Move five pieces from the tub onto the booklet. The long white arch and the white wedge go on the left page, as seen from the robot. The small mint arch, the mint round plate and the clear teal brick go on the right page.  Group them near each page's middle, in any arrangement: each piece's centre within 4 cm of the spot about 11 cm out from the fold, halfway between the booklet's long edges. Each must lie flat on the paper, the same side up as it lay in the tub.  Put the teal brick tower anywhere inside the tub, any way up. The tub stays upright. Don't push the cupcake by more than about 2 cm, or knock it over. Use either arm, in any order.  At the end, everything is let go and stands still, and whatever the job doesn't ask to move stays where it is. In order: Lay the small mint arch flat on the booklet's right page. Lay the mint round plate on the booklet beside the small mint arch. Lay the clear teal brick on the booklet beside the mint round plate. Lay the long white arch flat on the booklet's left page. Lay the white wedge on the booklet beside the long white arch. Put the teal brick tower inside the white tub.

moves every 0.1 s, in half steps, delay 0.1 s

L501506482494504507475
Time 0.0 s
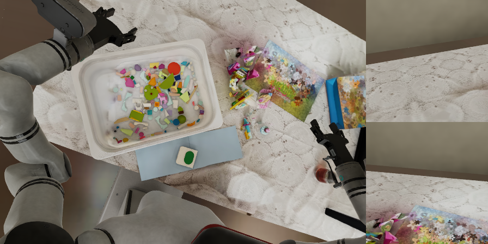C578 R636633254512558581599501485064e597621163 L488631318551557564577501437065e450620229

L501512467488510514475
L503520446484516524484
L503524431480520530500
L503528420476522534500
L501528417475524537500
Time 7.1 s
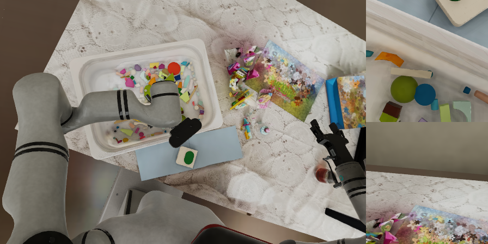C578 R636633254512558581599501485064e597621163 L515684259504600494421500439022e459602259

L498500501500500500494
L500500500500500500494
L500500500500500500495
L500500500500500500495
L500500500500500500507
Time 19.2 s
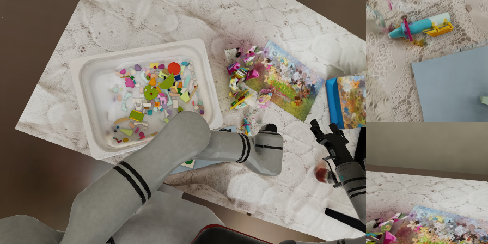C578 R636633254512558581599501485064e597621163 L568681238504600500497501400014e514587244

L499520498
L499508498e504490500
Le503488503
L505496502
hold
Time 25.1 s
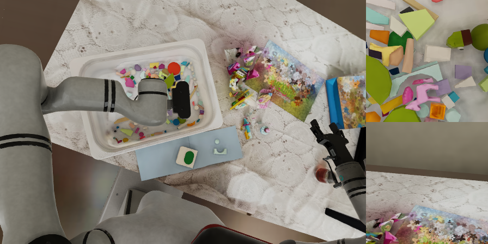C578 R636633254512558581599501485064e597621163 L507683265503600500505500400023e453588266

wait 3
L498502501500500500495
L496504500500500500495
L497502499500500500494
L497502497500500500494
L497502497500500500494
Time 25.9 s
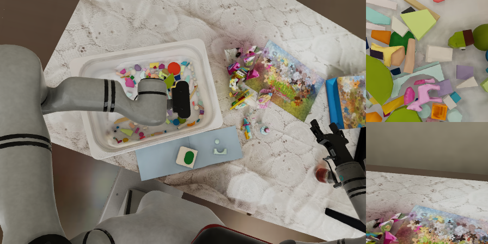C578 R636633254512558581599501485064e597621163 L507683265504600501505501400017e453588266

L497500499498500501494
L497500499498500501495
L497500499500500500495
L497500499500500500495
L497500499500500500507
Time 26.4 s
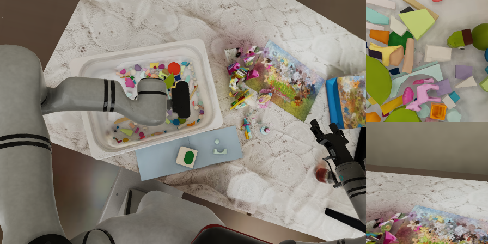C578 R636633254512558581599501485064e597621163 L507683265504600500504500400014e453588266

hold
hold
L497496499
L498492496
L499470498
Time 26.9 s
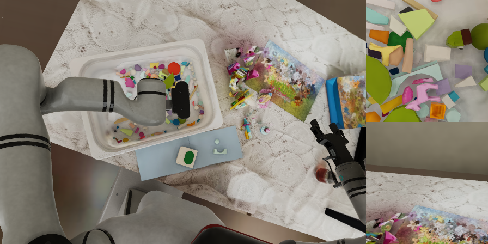C578 R636633254512558581599501485064e597621163 L507683265504600500504500400014e453588266

L503450501
L512422502
L515404495
L552410484502504499500
L578424473501506502500
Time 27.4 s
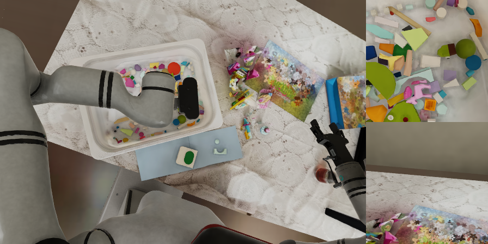C578 R636633254512558581599501485064e597621163 L510666263503600500505500400014e456580269

L608454458500508500500e615500505
L617480454500508500500e624514490
L619496447499508498500
L619496448499506498500
L621498448500506500500
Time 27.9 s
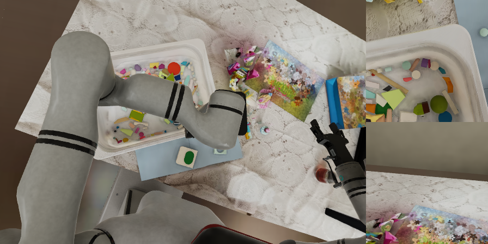C578 R636633254512558581599501485064e597621163 L536658254503600500501500400014e483579268

L622498445499508498500
L620506444499508498500
L619514447
L599548451500506500500
L579580455500508500500
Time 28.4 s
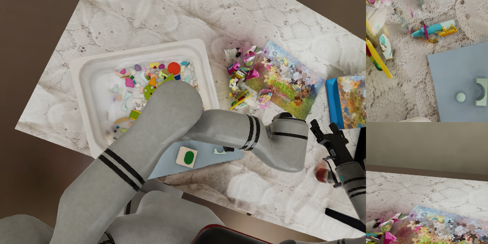C578 R636633254512558581599501485064e597621163 L566661243504600500498500400014e511577252

L542590471
L517584479
L504564489
L508544492
L507528495
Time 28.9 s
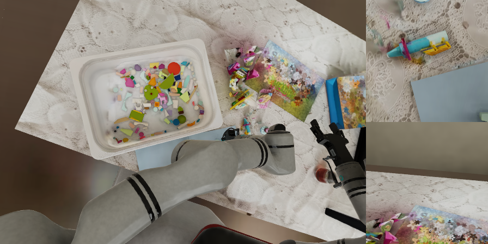C578 R636633254512558581599501485064e597621163 L574680238504600500495500400014e521580236

L505516496
L506506498
L506502498
L504500500
L504500500
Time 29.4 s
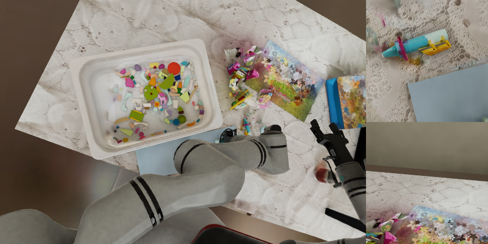C578 R636633254512558581599501485064e597621163 L574683238505600500495500400014e522578235

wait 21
L500500500500500500514
L500500500500500500507
hold
hold
hold
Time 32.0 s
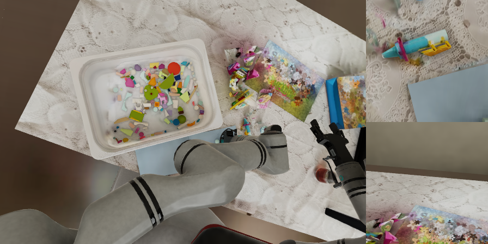C578 R636633254512558581599501485064e597621163 L574683238505600500495500400022e522578235

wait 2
L500478500
L500456500
L497424508
L491404510498502501500
L464402522e459430572
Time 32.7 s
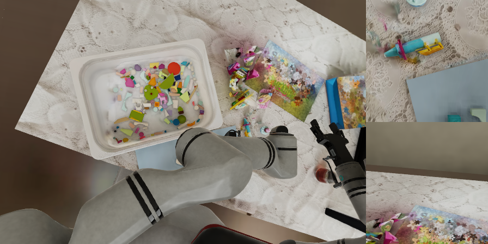C578 R636633254512558581599501485064e597621163 L573673237504600499494499400022e520570241

L436410528498500501500e437434586
L408444540496502502500
L398470546496500502500
L386490545496500502500
L387496542496500502500
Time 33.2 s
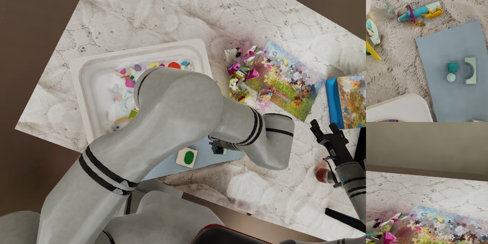C578 R636633254512558581599501485064e597621163 L552658243502600495491495400022e504556260

L386498543496500502500e389508557
L387498542496500502500e384516548
L382504540494498502500
L383506537494498502500
L400508535
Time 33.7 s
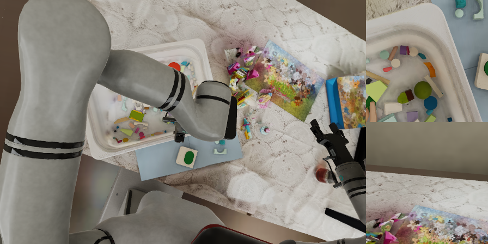C578 R636633254512558581599501485064e597621163 L523658252500600491489491401022e477556271

L413510531499498503500
L437508521e435514500
L456508515498500501500e452516499
L476506506
L491502504
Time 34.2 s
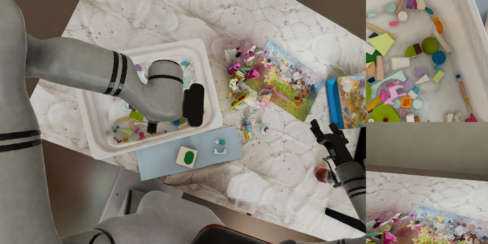C578 R636633254512558581599501485064e597621163 L507660257499599489488489401022e460557272

hold
hold
L504522494
L509544490
L513564484499502498500
L515574485
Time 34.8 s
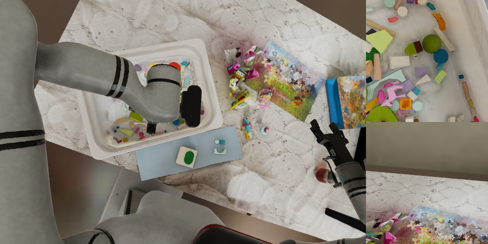C578 R636633254512558581599501485064e597621163 L507666256500599489489489401022e461561273

L508564488e500568496
L505548491499500498500e491560493
L499532494
L498518496
L500508500
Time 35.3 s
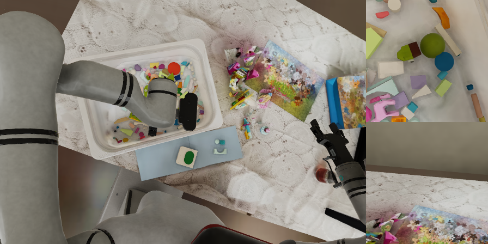C578 R636633254512558581599501485064e597621163 L509679255501599489488489401022e462573272

hold
hold
hold
L500506500
L500510500
L499512498
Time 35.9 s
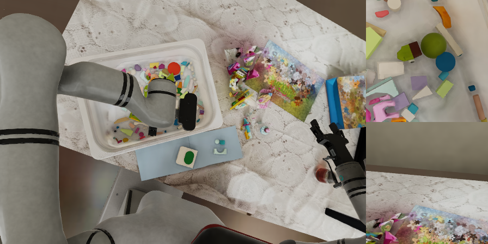C578 R636633254512558581599501485064e597621163 L509680255501599489488489401022e462574272

L499512498
L499512498e493524494
L500512500e492526492
L499512498
L502508499
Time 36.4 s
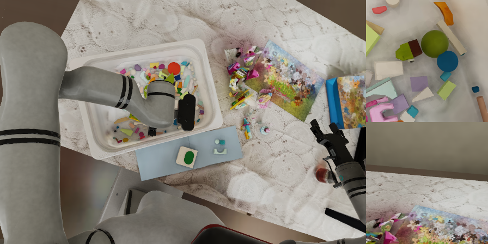C578 R636633254512558581599501485064e597621163 L509683255501599489488489401022e461578271

L496504500
L491500500
L500500500
L500500500
L500498500
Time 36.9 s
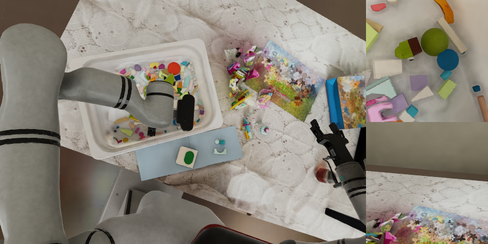C578 R636633254512558581599501485064e597621163 L509684254501599489488489401021e461579271

hold
L496498502
L492496501
L490498502
L490500502
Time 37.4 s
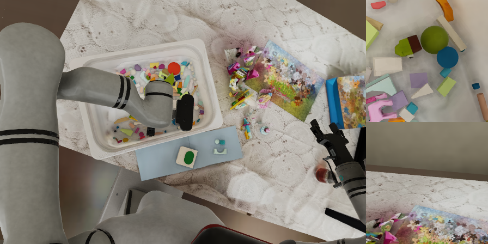C578 R636633254512558581599501485064e597621163 L508683255501599489488489401021e460578271

L488500503
L487498501
L492498501e486506497
Le489508496
hold
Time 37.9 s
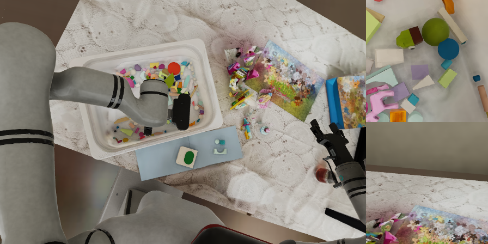C578 R636633254512558581599501485064e597621163 L506683255501599489488489401021e458579270

hold
L502502499499502498495
L501504497499502498495
L499504498500500500494
L500502500500500500494
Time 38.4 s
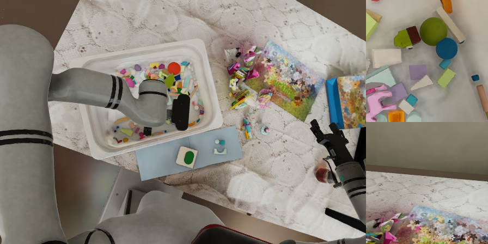C578 R636633254512558581599501485064e597621163 L505684255501599488487489401017e457579270

L500500500500500500494
L500500500500500500495
L500500500500500500495
L500500500500500500495
L500500500500500500495
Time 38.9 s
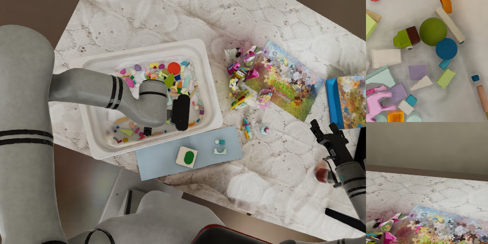C578 R636633254512558581599501485064e597621163 L506684255501599488487489401011e457580270

L500500500500500500507
L508498499
L516498497
L522484495
L524472494
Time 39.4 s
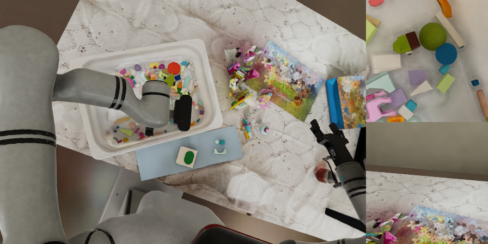C578 R636633254512558581599501485064e597621163 L507683254501599488487489401011e459579270

L516456497
L503446503500498500500
L504420498503496501500
L506400489503494501500
L523412448502494499500e520468506
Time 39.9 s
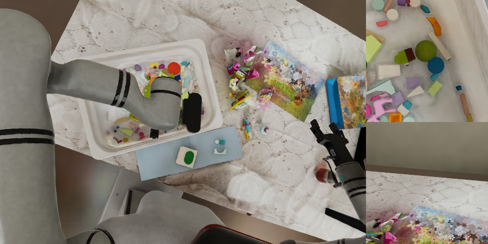C578 R636633254512558581599501485064e597621163 L510669252501599488490488401011e462572272

L531434417502490499500e549490503
L543474388500494500500
L547504386500494500500
L539550398500496500500
L531584417500498500500
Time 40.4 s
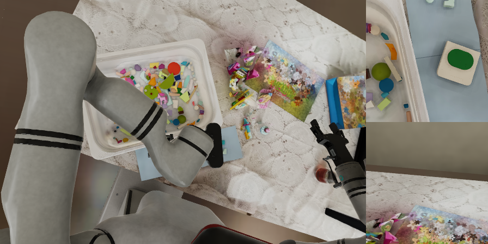C578 R636633254512558581599501485064e597621163 L520661230502599489501489401011e476572271

L519592448e531588467
L510586472497500499500e499578472
L500568491
L501548493
L501530497
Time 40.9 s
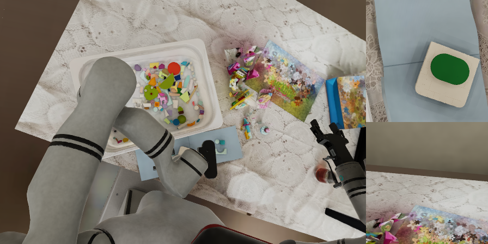C578 R636633254512558581599501485064e597621163 L523681221502599489502489401011e483588265

L499520498
L500508500e491516493
Le491514495
hold
hold
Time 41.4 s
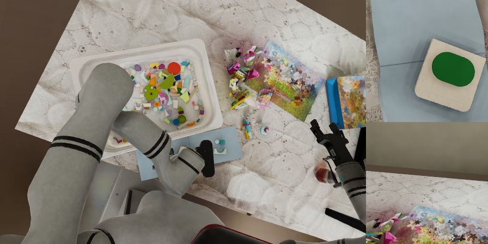C578 R636633254512558581599501485064e597621163 L523684221503599489502489401011e482592263

hold
hold
L502500499500498500514
L502500499500498500508
hold
hold
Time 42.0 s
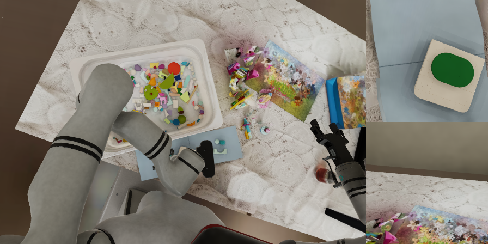C578 R636633254512558581599501485064e597621163 L523684221503599489503489401020e482592263

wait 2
L500478500500494500500
L500456500500490500500
L499426507501480502500
L497408512500470504500
L497418528500462504500
